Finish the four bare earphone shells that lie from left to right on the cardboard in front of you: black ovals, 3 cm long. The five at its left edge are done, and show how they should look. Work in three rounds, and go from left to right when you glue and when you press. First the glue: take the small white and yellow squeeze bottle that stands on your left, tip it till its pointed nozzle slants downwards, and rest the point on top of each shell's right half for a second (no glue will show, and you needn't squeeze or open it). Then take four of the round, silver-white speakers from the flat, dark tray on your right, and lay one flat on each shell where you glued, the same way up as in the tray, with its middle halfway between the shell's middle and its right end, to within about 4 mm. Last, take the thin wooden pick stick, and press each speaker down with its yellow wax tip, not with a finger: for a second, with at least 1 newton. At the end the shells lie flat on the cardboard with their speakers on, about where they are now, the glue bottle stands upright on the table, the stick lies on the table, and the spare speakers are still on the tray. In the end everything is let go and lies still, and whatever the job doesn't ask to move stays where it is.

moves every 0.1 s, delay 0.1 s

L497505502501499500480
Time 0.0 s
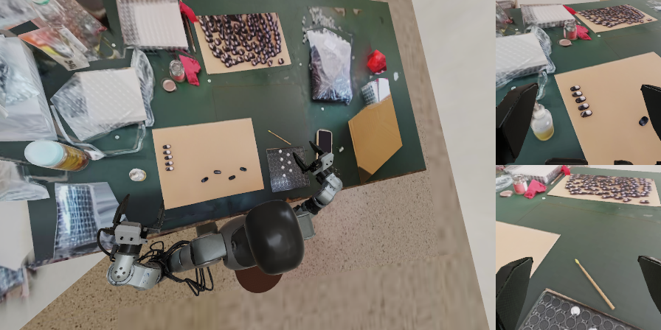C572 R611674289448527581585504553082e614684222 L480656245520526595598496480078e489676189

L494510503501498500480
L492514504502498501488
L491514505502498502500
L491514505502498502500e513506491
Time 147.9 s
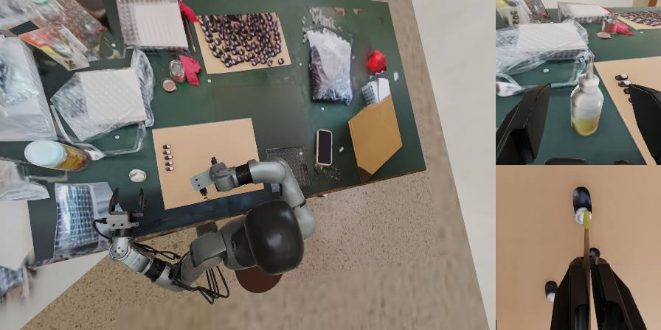C572 R531701263501600500460500592004e565632263 L463682251503514599600498497061e500678179

R518497507
R519500507
R517501507
R514502506
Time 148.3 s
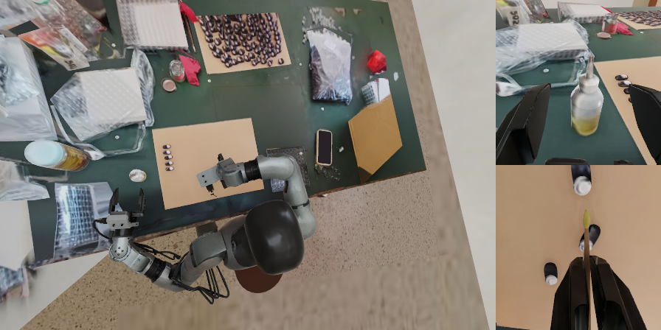C572 R538700266501600499461501592004e570631266 L463682251503514599600498497061e500678179

R511502505
R510502504
R508502504
R507502503
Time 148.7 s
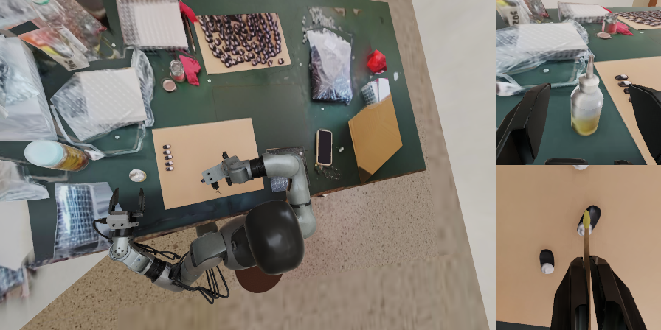C572 R541701267501600499461501592004e573631267 L463682251503514599600498497061e500678179

R506503503
R506504503
R505503502
R503502501
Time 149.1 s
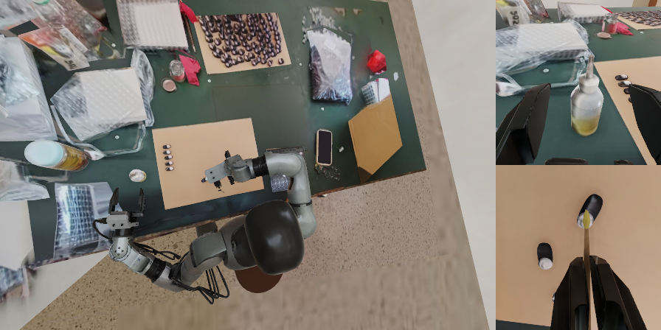C572 R543702268501600499461501592004e575631268 L463682251503514599600498497061e500678179

hold
hold
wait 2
R499501501
R499502501
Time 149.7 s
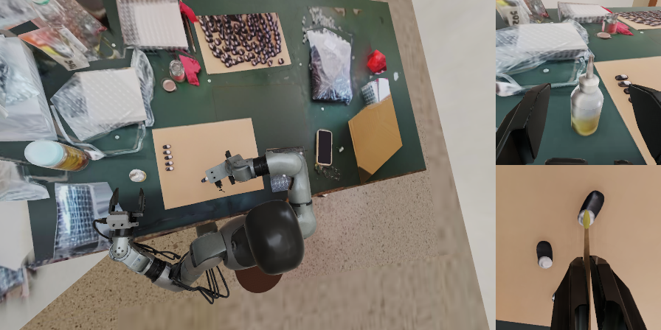C572 R543702268501600499460501592004e576631268 L463682251503514599600498497061e500678179

R499502501
R499502500
R500503500
R500503499
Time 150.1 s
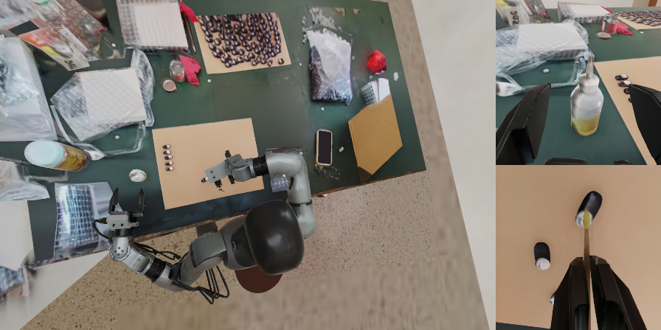C572 R543703269501600499461501592004e575632268 L463682251503514599600498497061e500678179

R500502499
R500502499
R500502499
R500502499
R500502499
R500501499
R500501498
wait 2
R500501498
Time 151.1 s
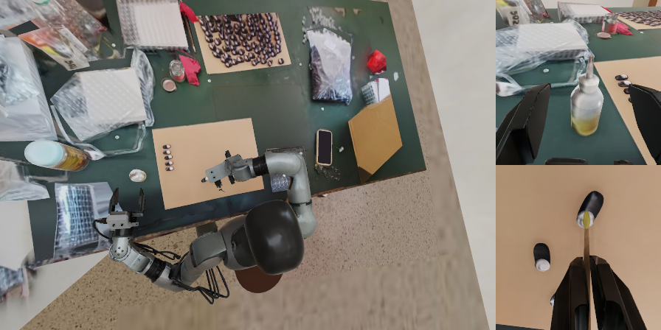C572 R543703269501600499460501592004e576632268 L463682251503514599600498497061e500678179

R500501498
R500501498
R500501498
hold
